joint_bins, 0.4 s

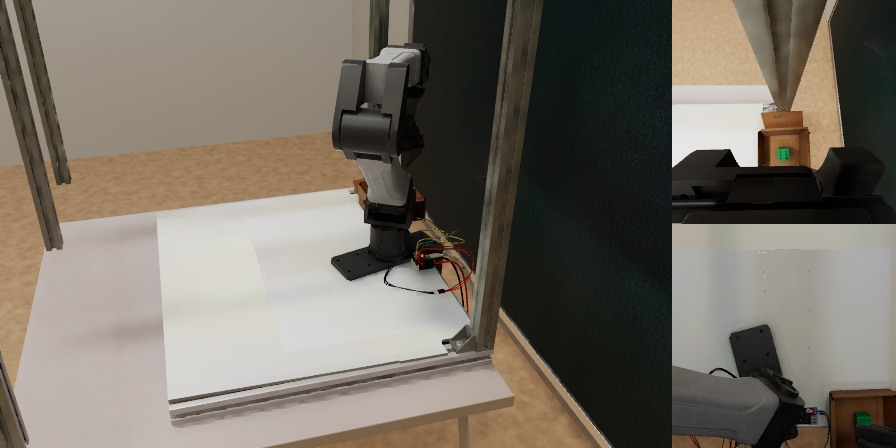R joints -45 46 38 -55 -16 -27, 136 -98 98, 50 -11 -86, -24 -97 -1, 43. Camera -852 577 655, 76 -42 -50, -49 -87 -1

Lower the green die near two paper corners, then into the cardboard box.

128 129 128 128 128 128 147
